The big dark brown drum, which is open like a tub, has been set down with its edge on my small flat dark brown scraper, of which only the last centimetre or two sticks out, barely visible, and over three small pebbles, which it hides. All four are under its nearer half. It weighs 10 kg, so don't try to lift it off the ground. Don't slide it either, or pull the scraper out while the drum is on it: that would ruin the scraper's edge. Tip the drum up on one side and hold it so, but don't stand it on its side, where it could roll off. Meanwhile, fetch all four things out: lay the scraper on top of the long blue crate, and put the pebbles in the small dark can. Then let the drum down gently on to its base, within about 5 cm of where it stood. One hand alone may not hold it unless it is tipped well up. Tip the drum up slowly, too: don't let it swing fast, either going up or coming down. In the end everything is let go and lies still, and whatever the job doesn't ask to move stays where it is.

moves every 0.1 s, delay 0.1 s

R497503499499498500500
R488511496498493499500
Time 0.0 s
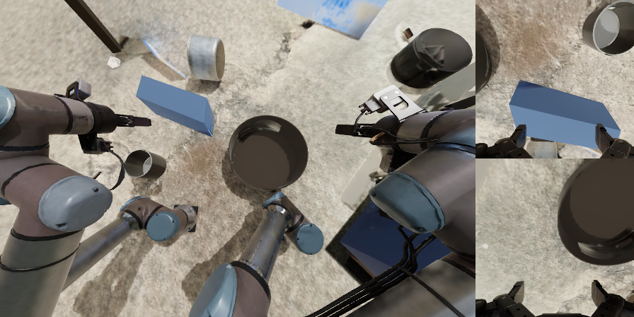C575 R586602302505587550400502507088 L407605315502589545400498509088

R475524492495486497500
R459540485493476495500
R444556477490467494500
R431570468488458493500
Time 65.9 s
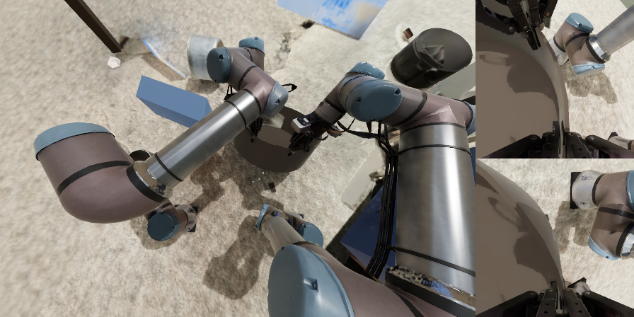C575 R545634292455578456490447416005 L513634305506575435442449436005

R503488514495499501496 L502491513494499501496
R503488514495499501496 L502491513494499501496
R503488514495499501496 L501491513495500501496
R503488514495500500496 L501491513495500501496
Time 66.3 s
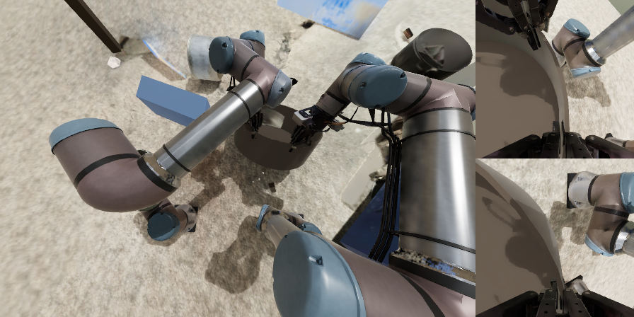C575 R545631295455576453491443418005 L513631309506572431443446438005

R503489514495500500496 L501492513495500501496
R503489514496500500496 L501492513495500501496
R503489514496500500496 L501492513495500502496
R503489515496500501496 L502492513495499502496
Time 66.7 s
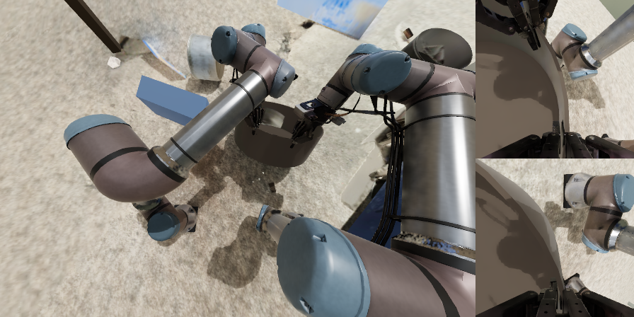C575 R546628298455574450491440420005 L514629311506570429443444440005

R503489515495499501496 L502492513495499502496
R503489515495499501496 L501492514495499501496
R503490515495499501496 L501493513495500501496
R503492512496500500496 L501495511496500501496
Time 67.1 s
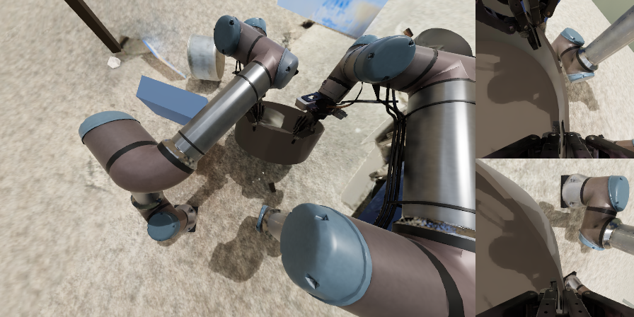C575 R547625302454571446492437423005 L514627315506567426444440442005

R503493511497500500496 L501495510496500501496
R503494510497500500496 L501496509496500501496
R502494510 L501496509496500501496
R502494510497500500496 L501497508496500501496
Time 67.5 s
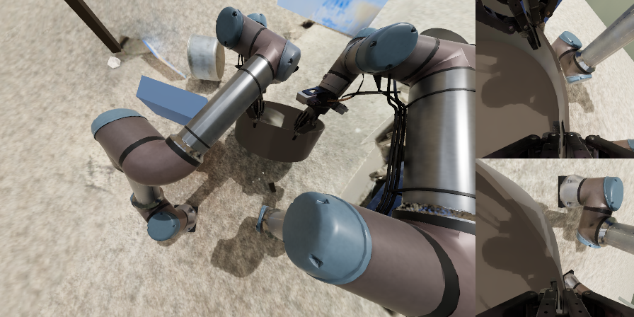C575 R547624304454570445493435424005 L515625317506565424445439444005

R502495509 L500497508496500501496
R502495509497500500496 L500497508497500501496
R502496508 L500498507497500501496
R502496507498500500496 L500498506
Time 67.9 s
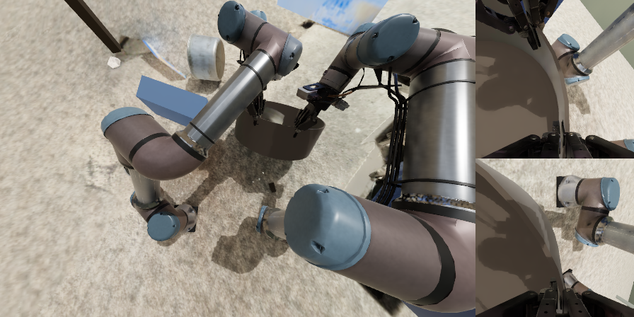C575 R547622306454568443493433426005 L515624320505563422445437445005

R502497507498500500496 L500499506
R502497506 L500499505498500501496
R502497506498500500496 L500499505
R502498506 L500499505498500501496
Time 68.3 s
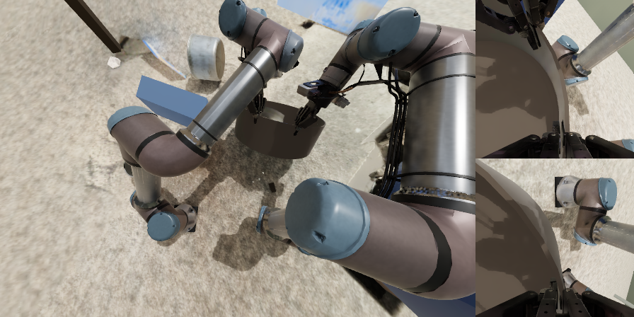C575 R548621308454567442493432427005 L515623321505562421445436446005

R502498505 L500500504
R502498504 L500500503
R501499504499500501496 L500500503498500501496
R501499504 L500500503
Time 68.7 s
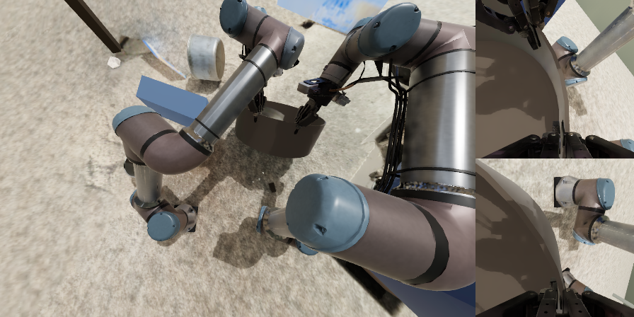C575 R548621309454566441493431428005 L516623322505561421445435447005

R501499504 L500500503
R501499504499500500496 L500501503498500500496
R501499504 L500501503
R501499504499500500496 L500501503
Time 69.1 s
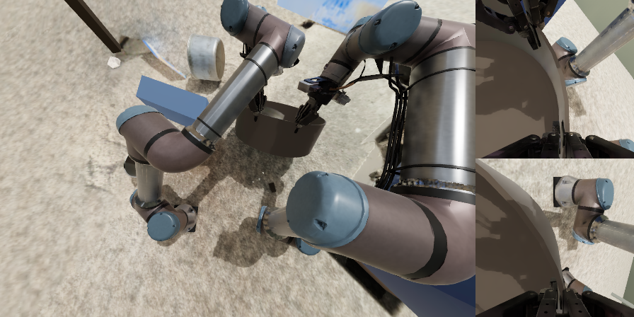C575 R548620309454566440493430429005 L516622323505560420445435448005

R502499504 L500501503498500501496
R502499504499500500496 L500500503
R502499504 L500500503
R501499504 L500501503
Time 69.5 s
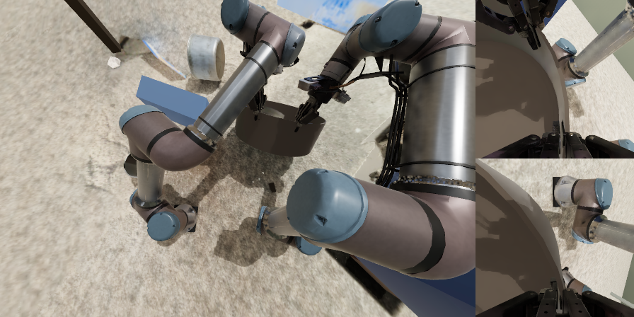C575 R548620310454565440493430429005 L516622323505559420445434448005

R501500503 L499501502
R501500502 L499502501
L499502501
L499502500
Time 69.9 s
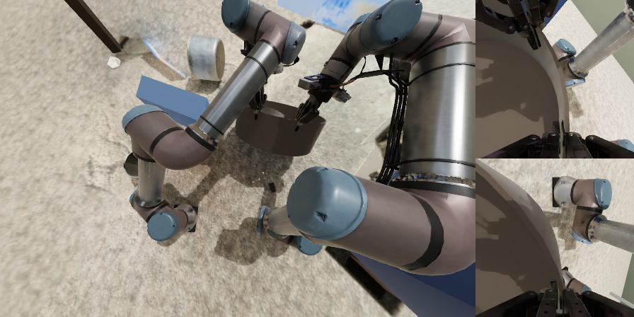C575 R548619311454565439493429429005 L516621324505559419446434448005

L499502500
L499502500
L499503500
L499503500499499500496
L499503499
L499503498
L499503498499498499495
L499504497
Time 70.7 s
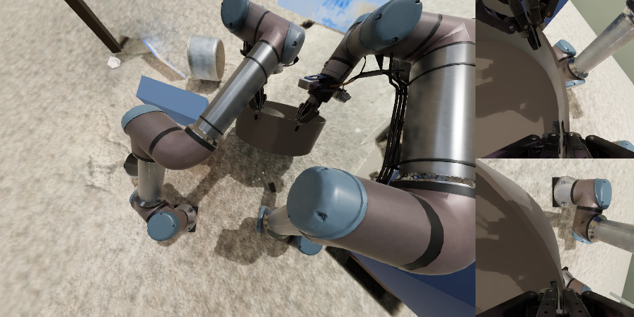C575 R548619311454565439493429429005 L516622324506558419446434448005

L499504497500497499496
L499504497
L499504497500497499495
L499504497
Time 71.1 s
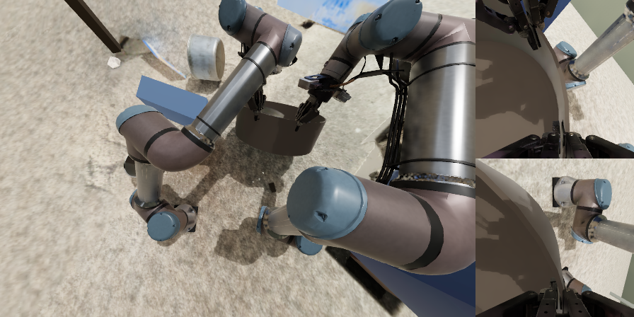C575 R548619311454565439493429429005 L516622323509558419446434447005

L499503497
L499503497499498499496
L499503497499498499496
L499503497
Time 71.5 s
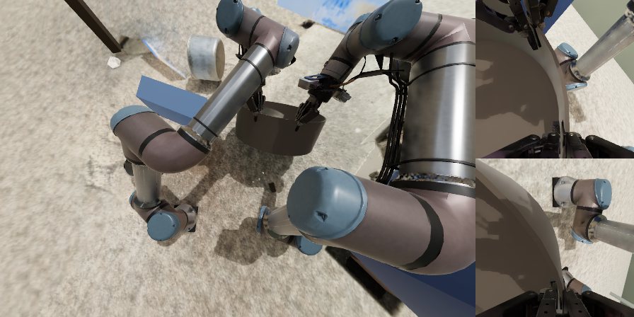C575 R548619311454565439493429429005 L516622322510558419446435446005

L499503497500498499495
L499503497
L499503498
L499503499
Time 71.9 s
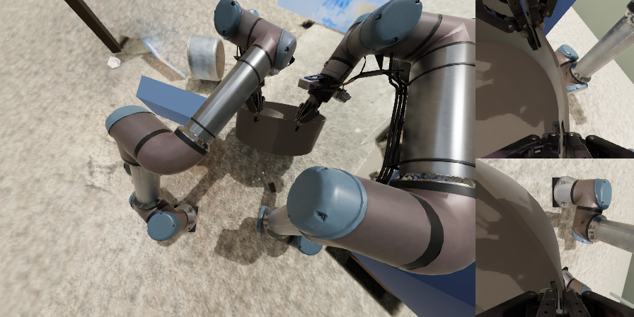C575 R548619311454565439493429429005 L516623322512558419446435446005

L499502499
L499502499
L499502499
L499502499
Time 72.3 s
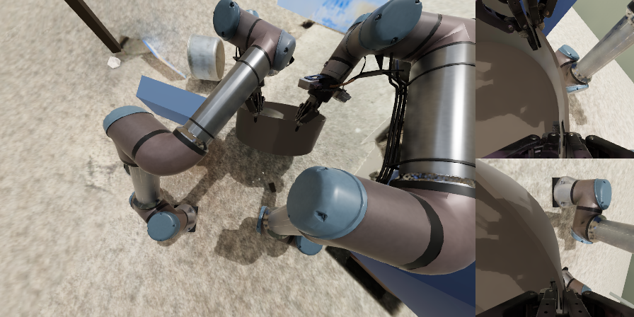C575 R548619311454565439493429430005 L516623322513558420446436445005

L499502499
L499502499
R500501501499500500496 L499502499
L499502499
R500501501498499501496 L499502499
L499502499
R500501502498499501496 L499502499
R500501502 L499502500
R500501502498500501496 L499502499499499501540
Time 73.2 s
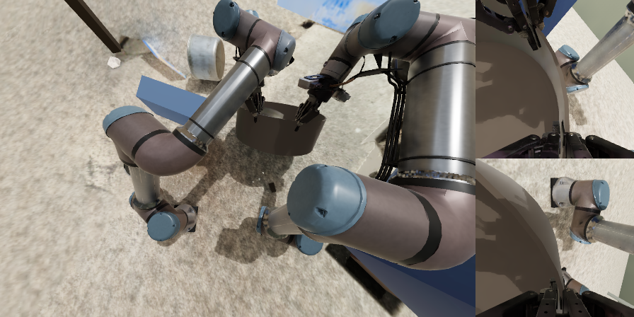C575 R548619311454563438494428431005 L516623322513558420446436445005

R500501502 L499502499499499501540
R500501502 L499501499499499501540
R500502502 L499501499499500501540
R500502502 L498497504502498500540
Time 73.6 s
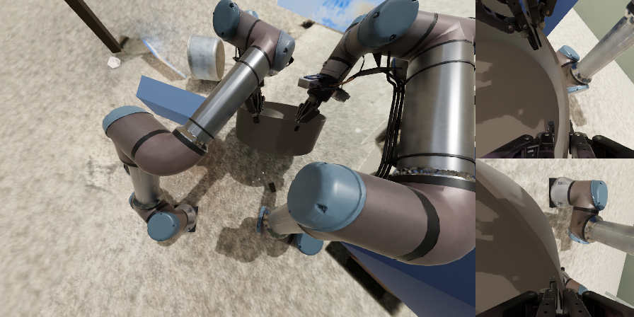C575 R548619311454562437495427432005 L516623322513558419447435445025

R500502502 L497493508505497499527
R500502502500500501495 L496489512508495498515
R500502502 L495486515511494497516
R500502502 L495485517512494497500
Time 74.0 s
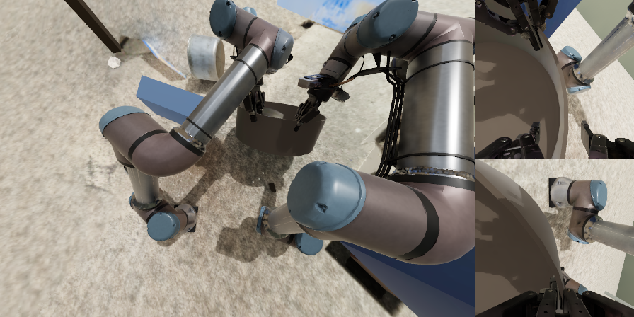C575 R548619311454562436495427432005 L515621324516561422448438441059

R500502502 L495484518512493497500
R500502502 L495484517512494497500
R500502502 L493483514512493497500
R500502502 L492482511512493497500
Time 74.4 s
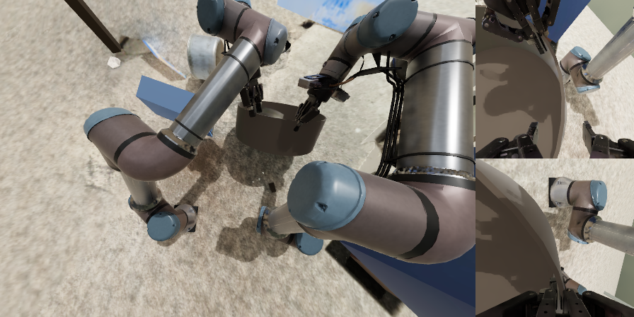C575 R548619311454562436496427432005 L514618327521567429450445433060

R500502502 L490481509513493496500
R500502502 L491482507512493497500
R500501503 L490483502511494497500
R500501503499500500495 L489483498510494497500
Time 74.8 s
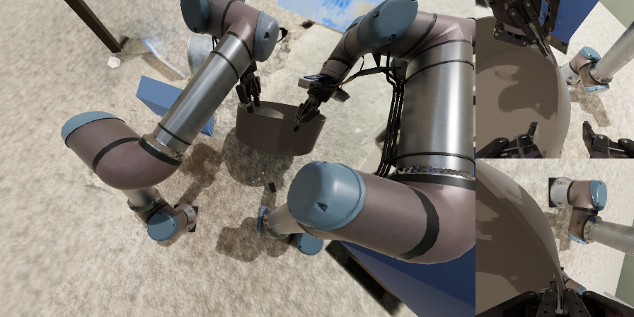C575 R548619311454562436496427432005 L512614330527573437453453425060

R500501504 L488483494509495497500
R500500504 L487482492509495498500
R500501504 L487482491509495498500
R500501504 L489486493508496498500
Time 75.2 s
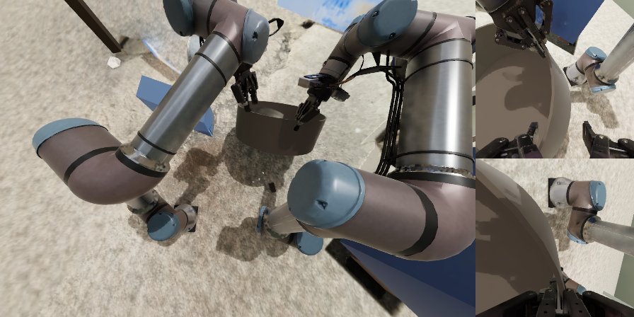C575 R548619311454561436496426433006 L510609329531577444455460420060

R500501504 L489486492508496498500
R500500505499500500495 L489486492508496498500
R500500506 L488485491508495498500
R501500506 L488484491508495498500
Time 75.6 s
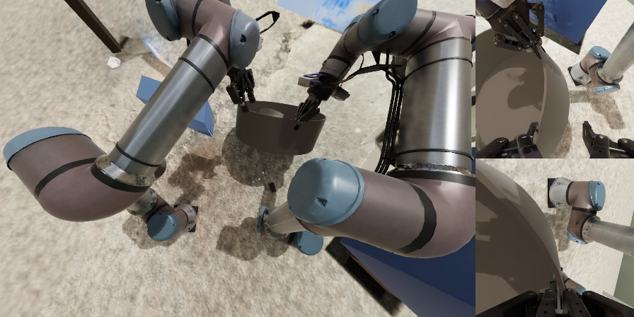C575 R549619312454561435496426433006 L506605326535580452458467415060

R501499508498501501495 L489489490506496498500
R501498509497501501495 L490493490504497499500
R501497511497501501495 L490498488503499499500
R501496513496500501495 L489501487
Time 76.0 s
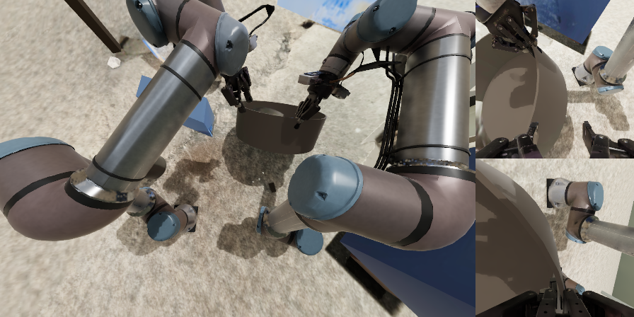C575 R549618313454560434496424435006 L504603324538582457460472413060

R501495515496500501495 L488503485501500500495
R501495517496500501495 L487504484501500500495
R502495517495500501495 L487505483500500500493
R502495518495500501495 L486505483
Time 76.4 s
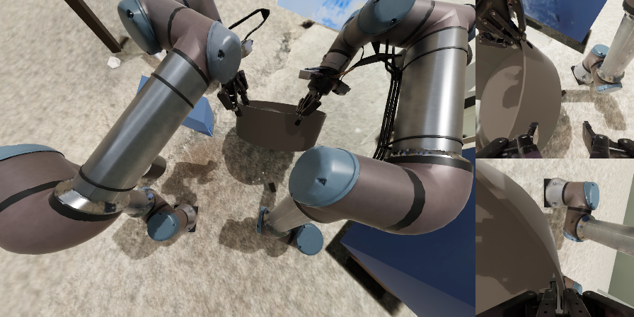C575 R549616316454557432497422437006 L501603321538582457461473412058

R502495518495500501495 L486505483500500500495
R502495518495500501495 L487505483
R501497515496500501495 L489504487
R501498514496500501495 L490503487
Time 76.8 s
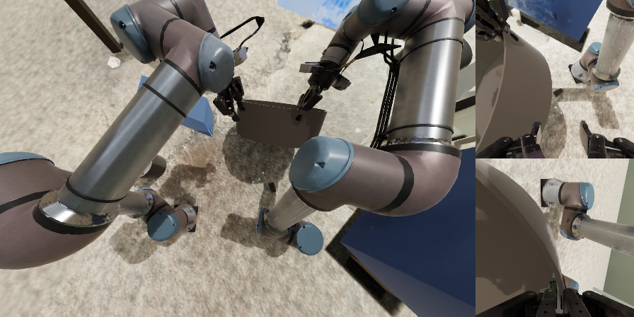C575 R550614319454554430498420440006 L498605317538582457461473412052

R501498513497500500495 L491503488
R501499512497500500495 L491503489
R501499512497500500495 L492503489
R501499511 L492503490
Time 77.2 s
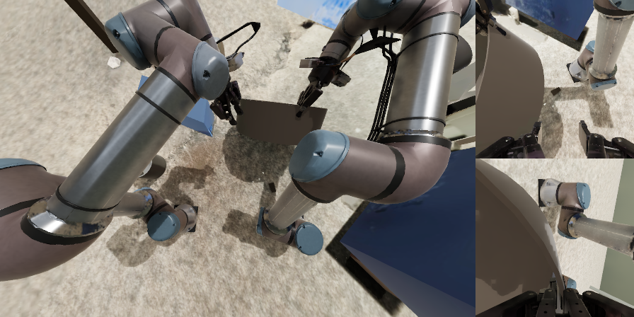C575 R550613322454552428498418443006 L496605314538582457461473412051

R501499511497500501495 L493503491
R501500510 L493503492
R501501509 L495502493
R501501508 L495502494500500500494
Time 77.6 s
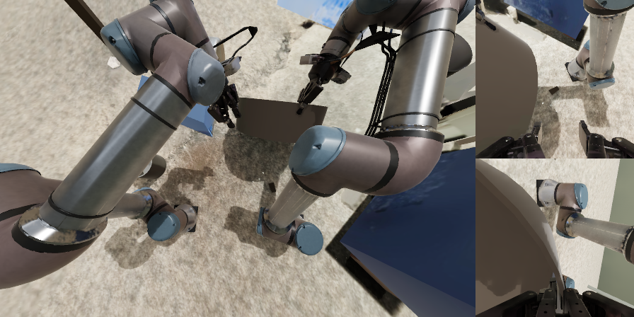C575 R551612324454550427498417444006 L494606312538582457461473412051

R500501508498501500495 L496501494500500500494
R500501508 L496501495500500500494
R500501508 L496501495
R500501507498500500495 L496501495
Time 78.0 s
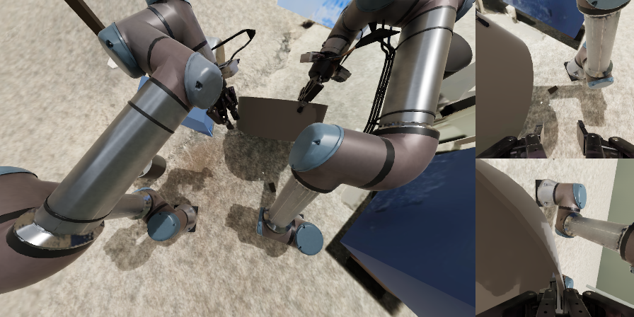C575 R551612326454549426498416445006 L493606310538582457461472412045

R500501507 L496502496
R500502506 L497501496
R500502506 L497501496
R500502506 L497501496
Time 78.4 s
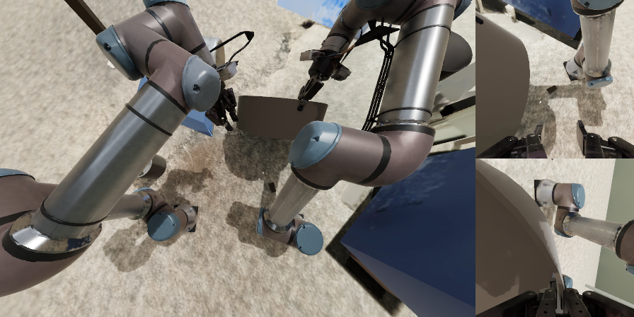C575 R551611327454548425498416447006 L492607309538582457461472412045

R500502506499501501495 L497501497
R500502506 L498501497
R500502506499501501495 L498501497
R500502506 L498501497
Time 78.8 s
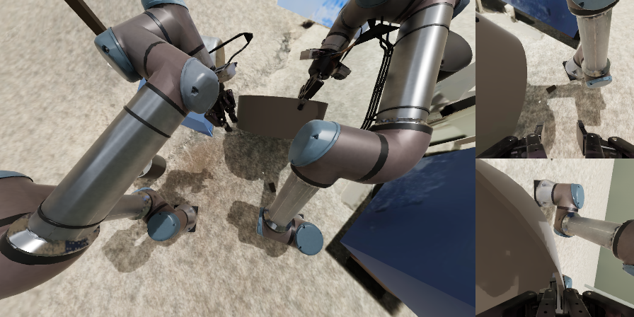C575 R551611328454547425499415447006 L491607308538582457461472412045

R500502505499500500495 L498501497
R500502505 L498501498
R500502505499500500495
R500502506
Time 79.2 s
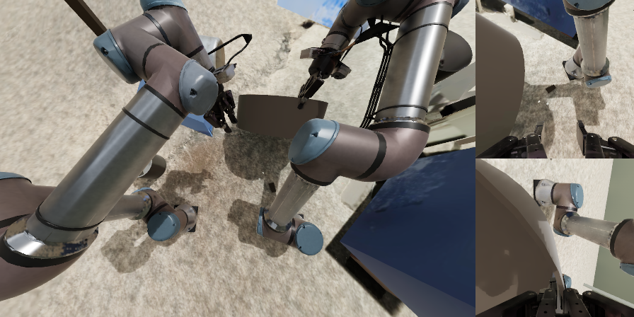C575 R551611329454547425499415448006 L491607308538582457461472412045

R500503505
R500503504
R500503503
R500503503
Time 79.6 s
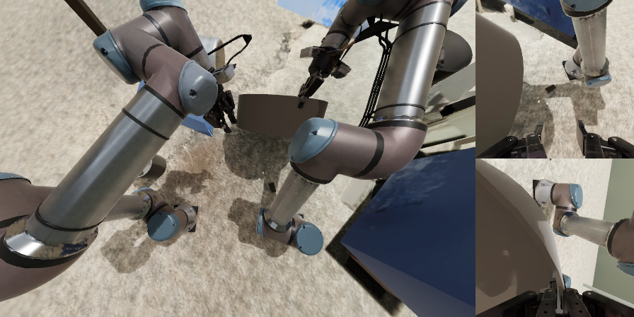C575 R551611329454546424499414448006 L491607308538582457461472412045

R500503502
R500503502
R500503502
R500503502
R500503502 L505506497500502500500
R500503502 L517522487499506499500
R500503502 L535546471498512498500
R500503502 L551574450497518496500
R500503502 L562601425495525495500
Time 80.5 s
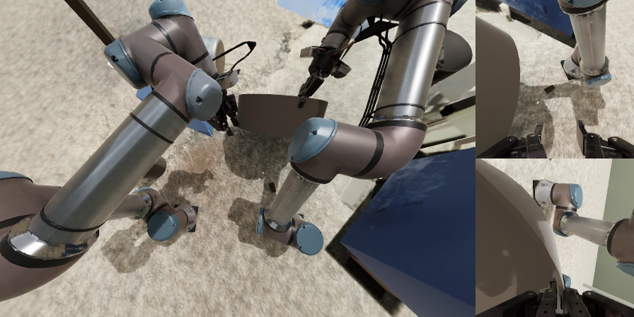C575 R551611329454546424499414448006 L494612305537582455457473414045

R500504502 L550586435496521495500
R500504502 L547599415495524495500
R500504502 L532573435496518496500
R500503502 L527587415495522496500
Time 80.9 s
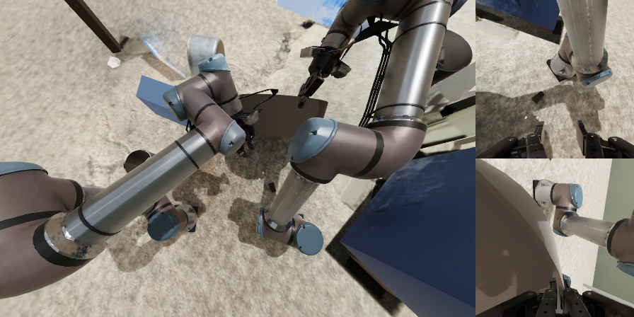C575 R551611329454546424499414448006 L507633289531579446440472425045

R500503502 L518596397494525495500
R500503502 L512579414495520496500
R500503502 L501584403494522496500
R500504502 L490579403494522496500
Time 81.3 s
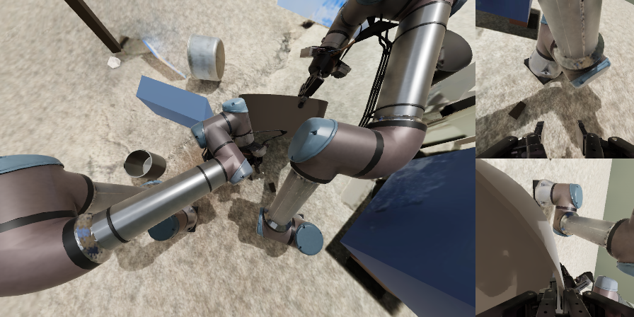C575 R551611329454546424499414448006 L513654268523575438427472438045

R500504502 L483573407494521497500
R500504502 L482559424495517498500
R500503502 L485540447496512499500
R500503502 L490524468498507499500
